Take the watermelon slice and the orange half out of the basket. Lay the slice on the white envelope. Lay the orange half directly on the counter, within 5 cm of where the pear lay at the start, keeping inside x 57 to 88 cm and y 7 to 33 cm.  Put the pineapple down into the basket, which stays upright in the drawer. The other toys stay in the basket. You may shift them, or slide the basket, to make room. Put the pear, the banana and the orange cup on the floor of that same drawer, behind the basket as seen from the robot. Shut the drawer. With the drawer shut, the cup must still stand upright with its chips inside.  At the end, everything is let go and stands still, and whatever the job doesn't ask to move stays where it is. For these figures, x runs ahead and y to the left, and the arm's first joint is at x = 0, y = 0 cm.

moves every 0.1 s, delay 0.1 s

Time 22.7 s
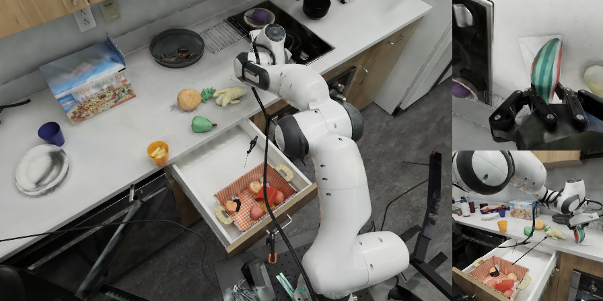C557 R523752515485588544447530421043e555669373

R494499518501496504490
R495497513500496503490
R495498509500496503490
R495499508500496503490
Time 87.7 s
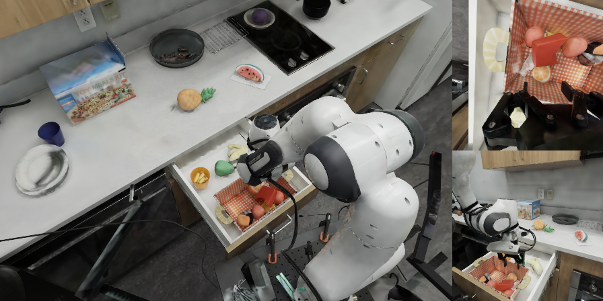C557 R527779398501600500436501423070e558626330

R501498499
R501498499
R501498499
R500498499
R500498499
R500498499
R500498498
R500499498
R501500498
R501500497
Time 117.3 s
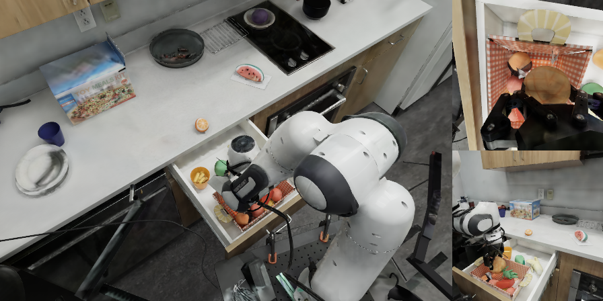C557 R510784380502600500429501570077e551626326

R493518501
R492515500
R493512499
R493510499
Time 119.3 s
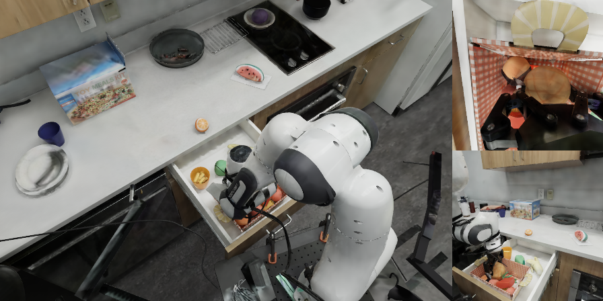C557 R508793379500600500429500571077e544632333

hold
R502500500499500500514
R502500500499500500511
R502500500500500500511
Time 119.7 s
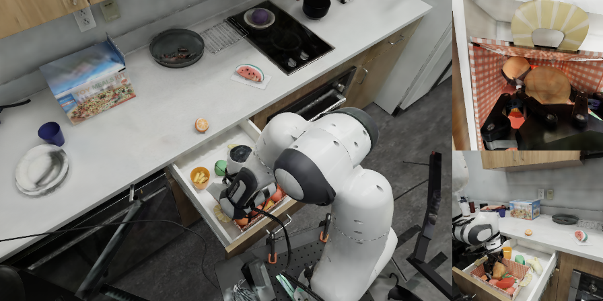C557 R508794379500600500429500570079e544632333

R501500499500500500505
hold
R499498499
R499498499
R499498499
R499498499
R499498499
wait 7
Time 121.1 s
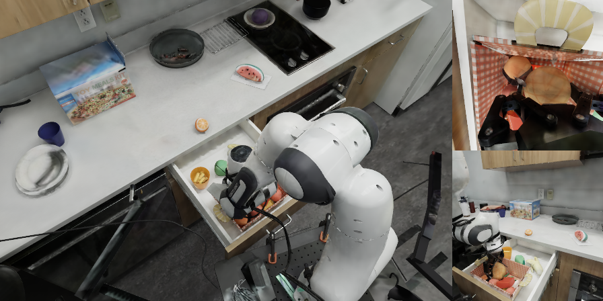C557 R508794379500600500429500570087e544632333

hold
hold
hold
hold
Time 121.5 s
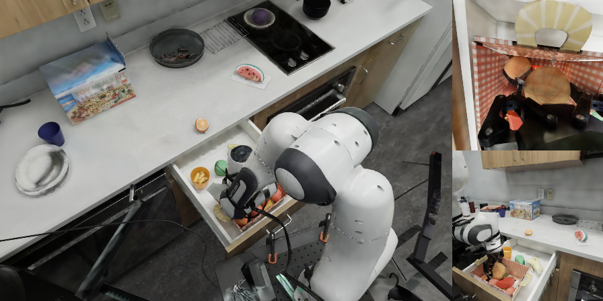C557 R508793379500600500429500570087e544631332

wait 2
R501487501
R501474501
R501460500
R502450498
R504446497499495499500
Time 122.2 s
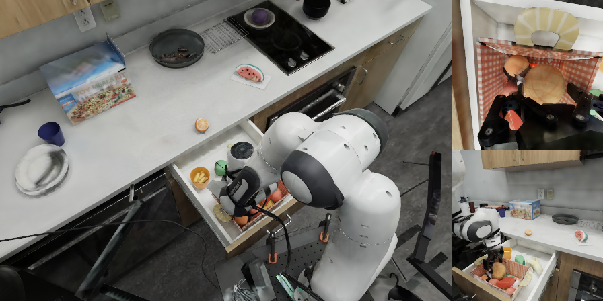C557 R508788380499600501429499570087e548629329

R507445496499490499500
R516453496498483499460
R525461496498477499460
R538474497498473499460
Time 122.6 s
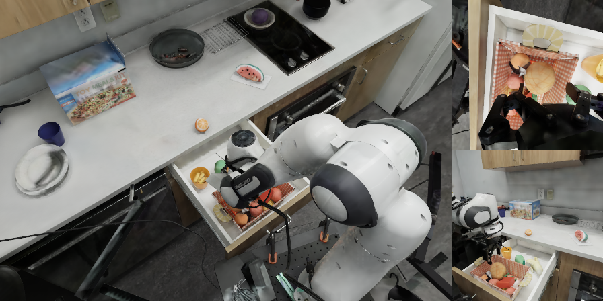C557 R508773379498600500422499563079e558622318

R549484497498472499460
R555492498498472498460
R557496498498472498460
R543497498498478499460
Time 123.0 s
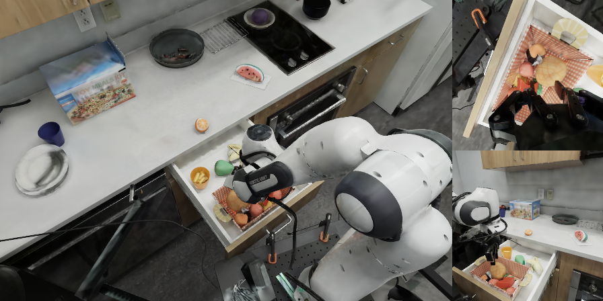C557 R520769378499600498408500540041e567620312

R542497498498478499464
R544496499498477499473
R538496500499481499483
R542496501499480499492
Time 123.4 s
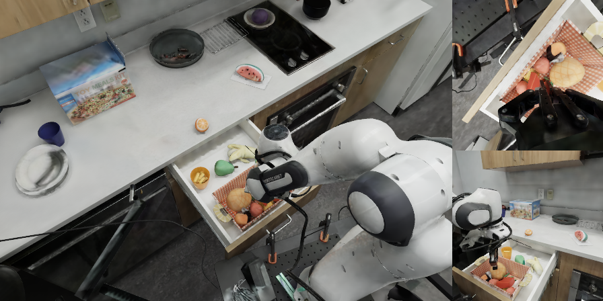C557 R531769377499600496402500520004e572619309

R546495500499477500500
R539495500499481499500
R542495500498480500500
R545495500498478500500
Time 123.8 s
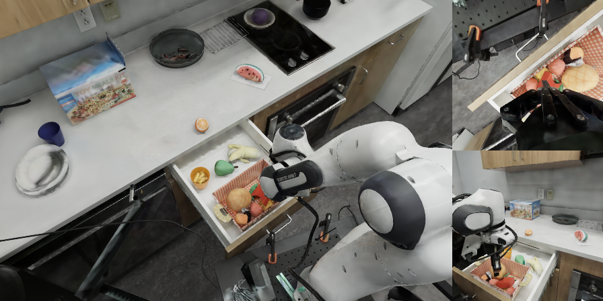C557 R542769376500600495400500500000e576619306

R538496501499482499500
R543496501499480499500
R546496500499478499500
R539496501499482500500
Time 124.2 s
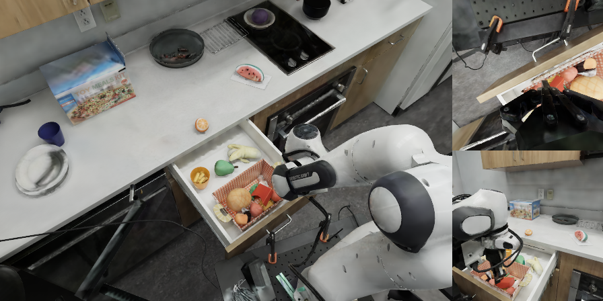C557 R552769375501600493402499481000e580619304

R543495501499481500500
R547495501499478500500
R540495502499482499500
R543498501499480499500
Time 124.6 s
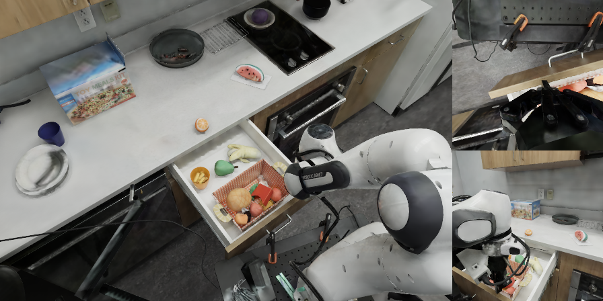C557 R563769375501600492407498462000e584620301

R544501501498477499500
R540511501498481499500
R534518502499487499500
R527522503500492498500
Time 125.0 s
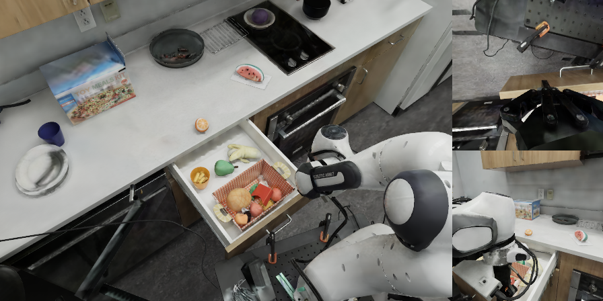C557 R572770374501600491416496446000e586620301

R521525505500495497500
R517524507500496497500
R514521508500498497500
R511518509
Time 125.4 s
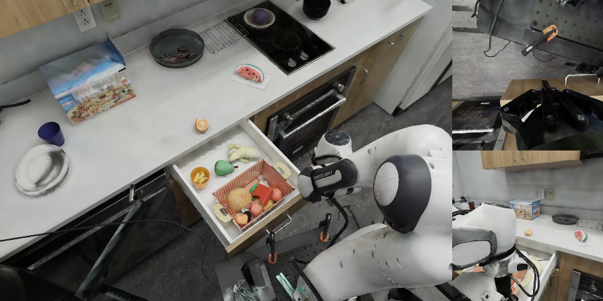C557 R575776372502600491419496442000e583620307

R510515509
R510513510
R510513511
R511512511
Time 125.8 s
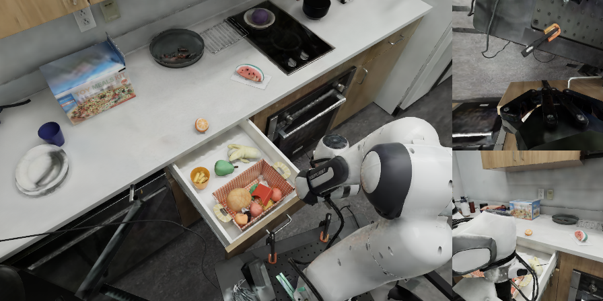C557 R576780372502599490419496442000e580620313

R511510511
R511507511
R510504512
R510502512
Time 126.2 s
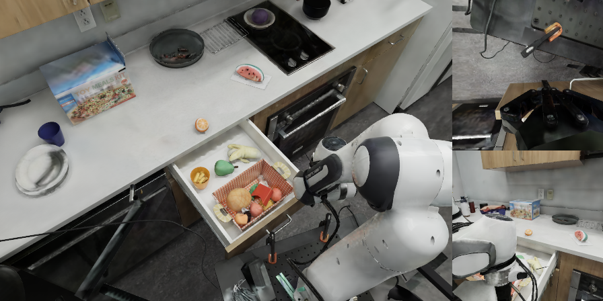C557 R576782371502599490419496442000e577621317

R510501513
R509501511
R506501508
R503501504
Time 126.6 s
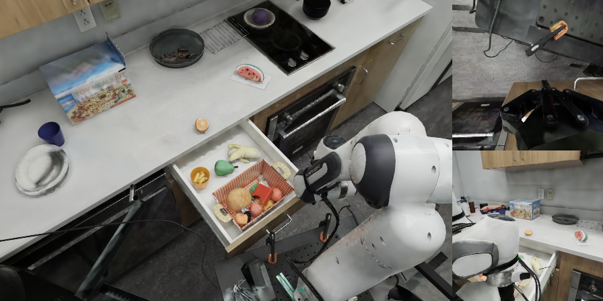C557 R578783374503600491419497441000e577621318

hold
hold
hold
hold
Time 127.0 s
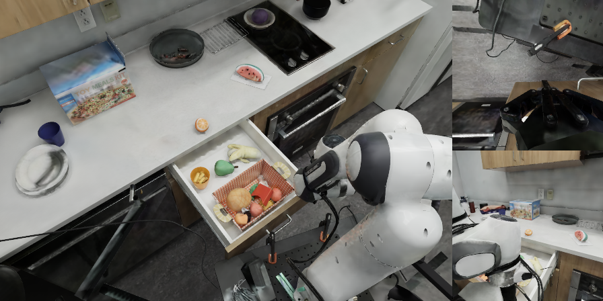C557 R578783375504600491419498441000e576621320

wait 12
R499500498
R500500498
hold
hold
hold
hold
R494500508
R488500516501500500500
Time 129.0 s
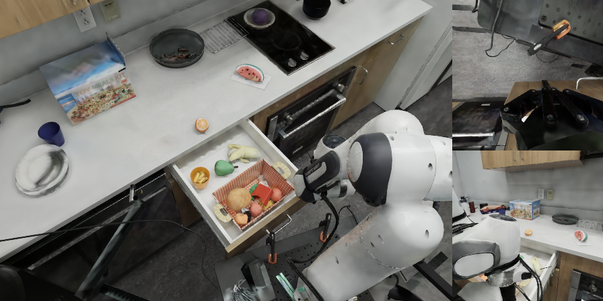C557 R578783375504600491419498441000e576621319

R480501528502499501500
R476502537503498500500
R474504543504497500500
R500500500500500500500
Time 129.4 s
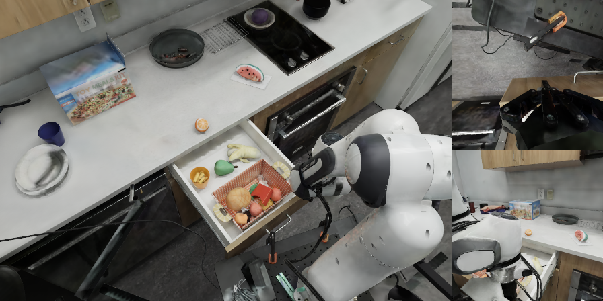C557 R575782377501600492418496443000e575621319

R500500500500500500500
R502500497
hold
hold
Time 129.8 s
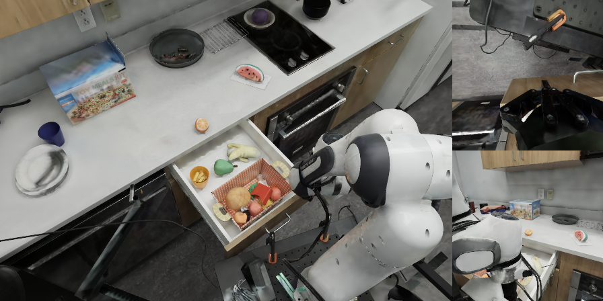C557 R575782377500600492417495444000e575621319

hold
hold
hold
hold
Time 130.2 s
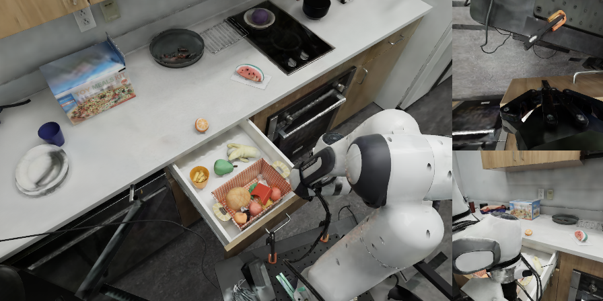C557 R575782377500600492418496443000e575621319

hold
hold
hold
hold
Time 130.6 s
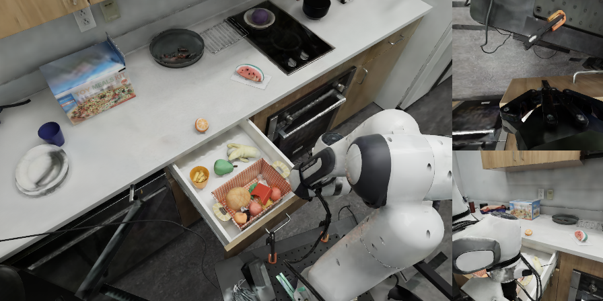C557 R574782377500600492418496443000e575621319

R499501504
R498502509500498499500
R497503513
R496504517501497498500
R494505522501497498500
R490505528502497498500
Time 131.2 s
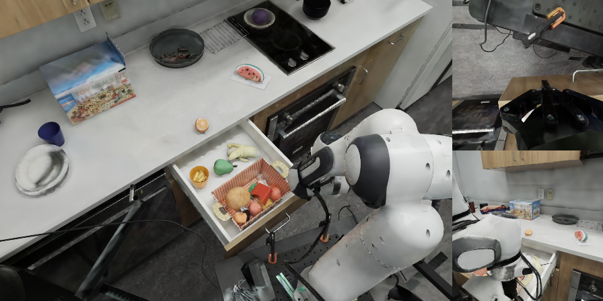C557 R573782378500600492418496443000e574621320

R485504534503497499500
R481504539504497499500
R476504547506497499500
R472505552507497500500
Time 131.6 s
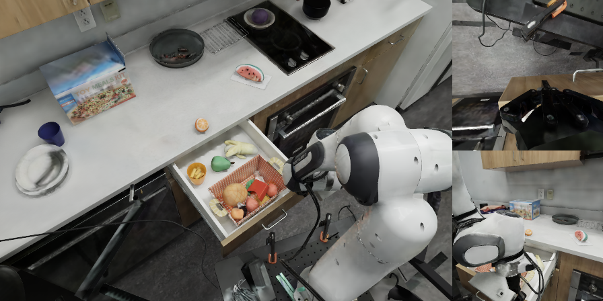C557 R570782383500600494418496443000e571622323

R476505547506497500500
R474505549506497500500
R473505550506497500500
R475505546506497500500
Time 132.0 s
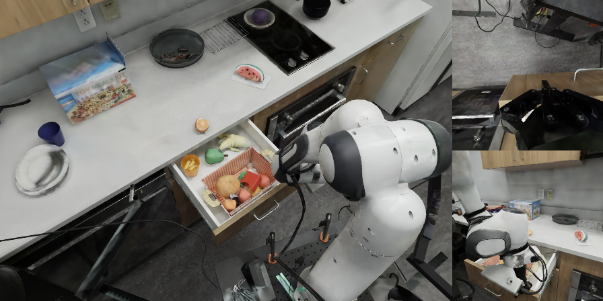C557 R563782392499600499418498443000e565624327

R473506549506497501500
R471506552507497501500
R473506548506497501500
R471507551507498501500
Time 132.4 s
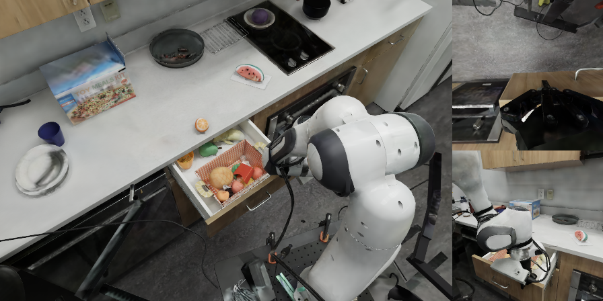C557 R556782402498600503418500443000e560626332

R470507553507498502500
R472508549506498502500
R470508551508498502500
R469509553509498503500
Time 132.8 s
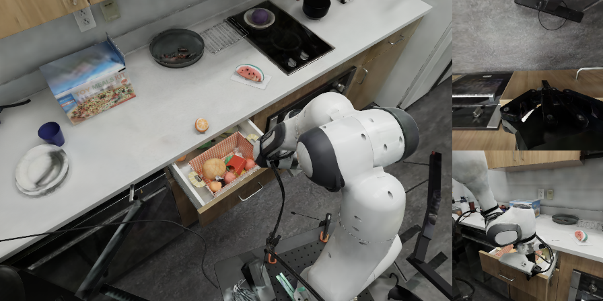C557 R549782412497600509418502443000e557629336

R471510548509498503500
R469511550512498504500
R468511551514498505500
R470512547513498504500
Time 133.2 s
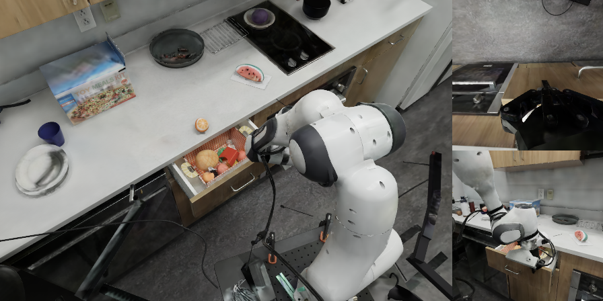C557 R541782423494598518418505443000e554632341

R469513548514498505500
R468513549515498505500
R470514545513499505500
R469514546513499505500
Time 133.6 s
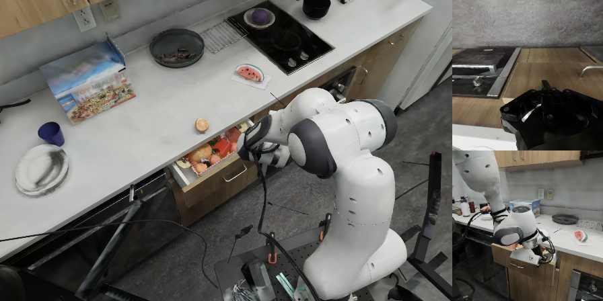C557 R534782434489594532418510443000e555636347

R468515547514499506500
R468515546514499506500
R468515546514499506500
R470516543512499506500
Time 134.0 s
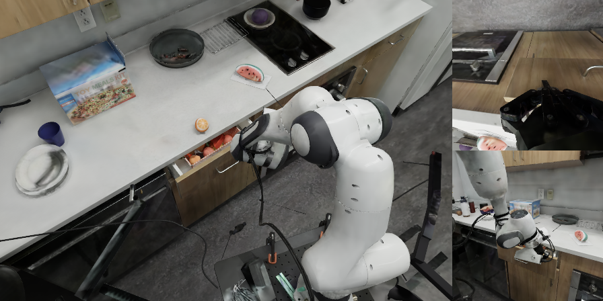C557 R527782445485588545418514445000e558642355

R471516541511499506500
R474516535509500505500
R476516530508501505500
R478515525506501505500
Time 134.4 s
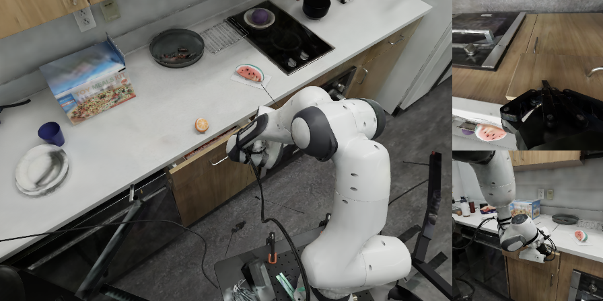C557 R521783454482582554418518445000e560649362

R479515522505501505500
R483515516503501504500
R485515514502501504500
R485515512500501503500
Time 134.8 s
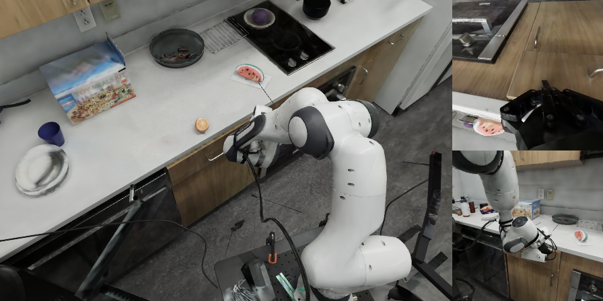C557 R518783459480579559418520446000e559654366

R485514511500501503500e492517509
R485514511
R484514512
R484514512
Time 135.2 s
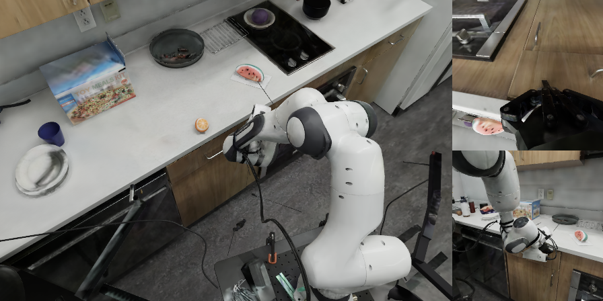C557 R516783462480578560418519447000e559655366

R485514510
R487514508
R489514506
R490514504498500502500
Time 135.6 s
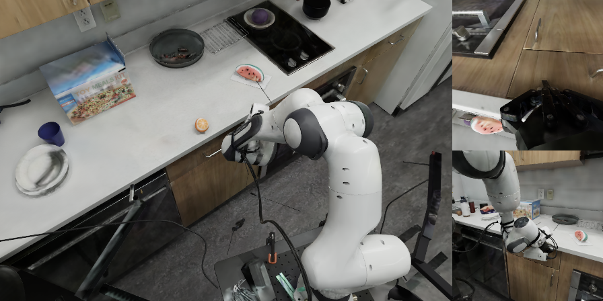C557 R515783463480577561417520447000e557656367

R490514503497500502500
R491514503497500502500
R491514503
R492511502
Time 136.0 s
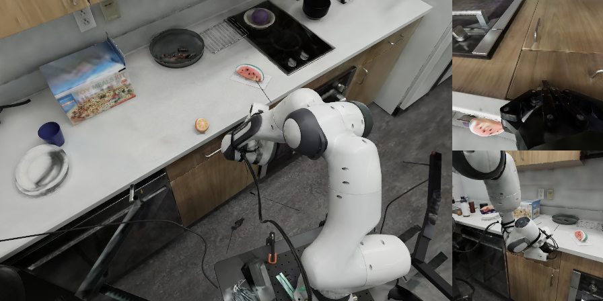C557 R515784464479578559417518447000e557657367

R493508503
R493503503
R500500500500500500500
R500500500
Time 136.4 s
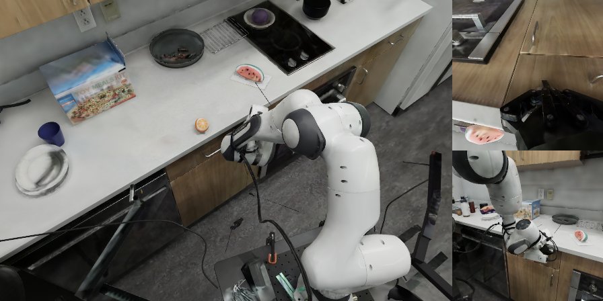C557 R514787464479579558417517447000e557659368

hold
R501499499
R501498499
R501497499
R501497499
R501497499
R506495491498500499500
R512492483495500498500
R518487471492500497540
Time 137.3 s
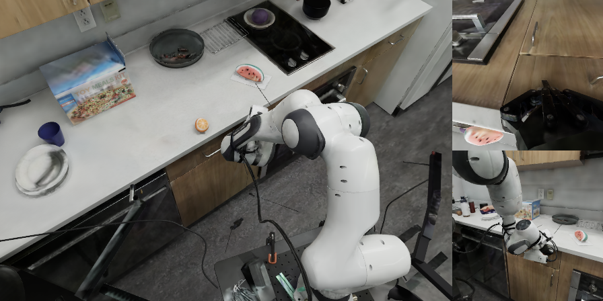C557 R514788463479579558417517447000e557659368

R524482463490500496540
R529478458489500495540
R530477455489500494540
R529478456491500494540
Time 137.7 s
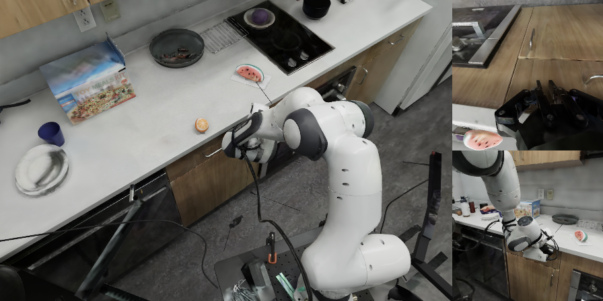C557 R516786460479583552417513445025e557654365

R527481458492500494540
R525484461493500495540
R524487464494500496539
R523488467495500496531
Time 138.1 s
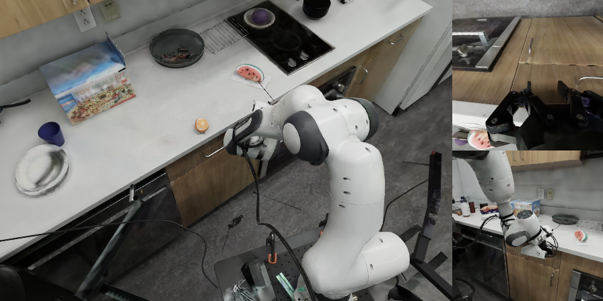C557 R518782455482587546418512444061e555647359

R523489469495500496521
R523490469495500496513
R522489470495500497500
R520490472496500497500
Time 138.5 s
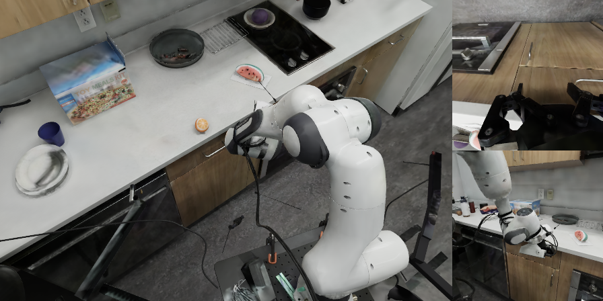C557 R520781452483588544418512444087e554645356

R519491475497500498500
R518493476498501498500
R517494477498501498500
R517495478498501498500
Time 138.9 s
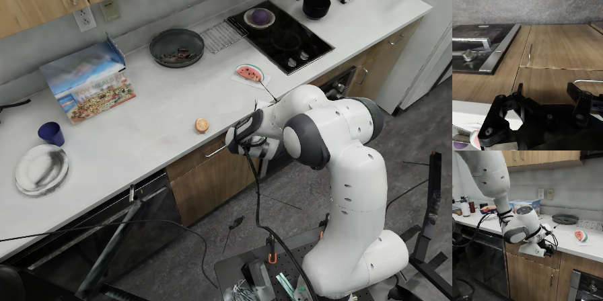C557 R521780451483589543418512443087e554643355

R517494479498500498500
R515494480
R512496482
R509499486
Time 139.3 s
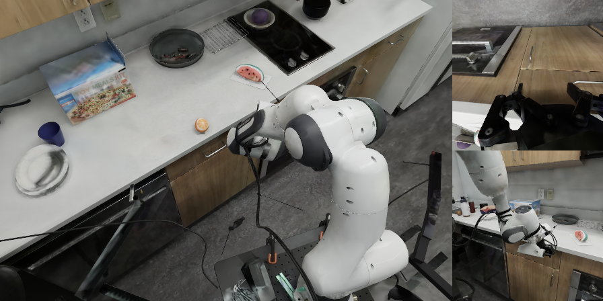C557 R523778448484589543418512444087e554641353

R505502491
R502504496
R500504500
R500503503
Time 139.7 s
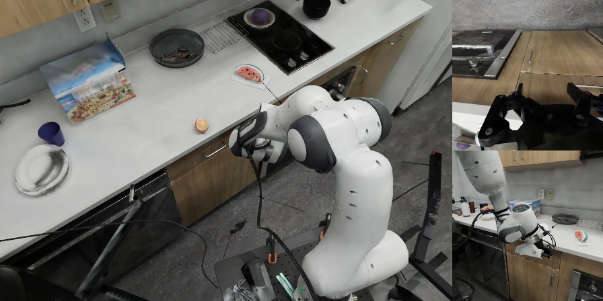C557 R525778444485590541419512443087e555639351

R499502504
R499502504
R499502504
R499502504
R498502504
R498502504
R497502503
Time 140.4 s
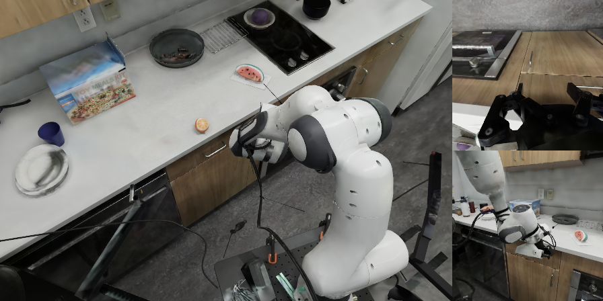C557 R526778445485590541419512443087e555639351

R498502503
R498502502
hold
hold
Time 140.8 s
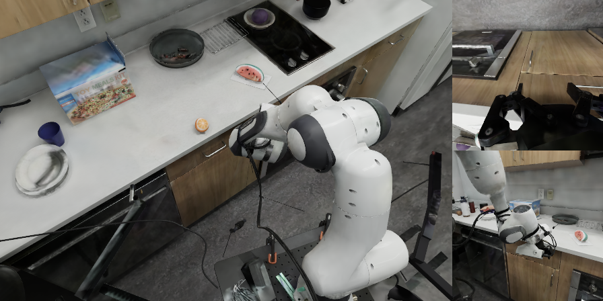C557 R525779445485590541418512443087e555640352

hold
hold
hold
hold
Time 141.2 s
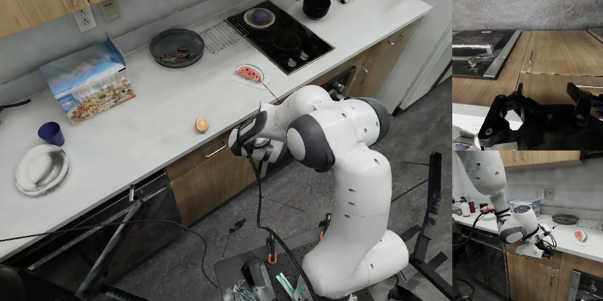C557 R525779445485590541419512443087e555640352

hold
hold
hold
hold
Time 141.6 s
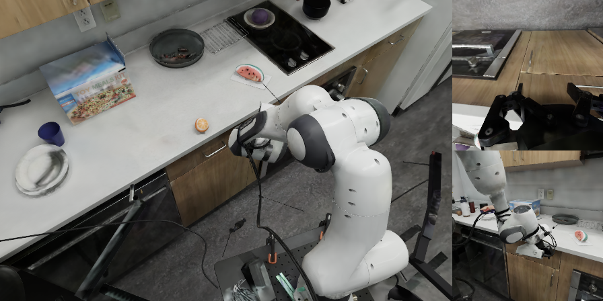C557 R525779445485590541419512443087e555640352

hold
hold
hold
hold
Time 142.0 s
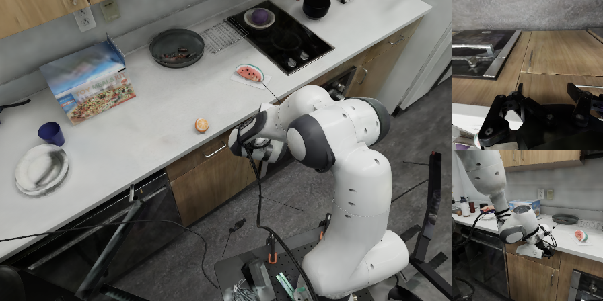C557 R525779445485590541419512443087e555640352

done
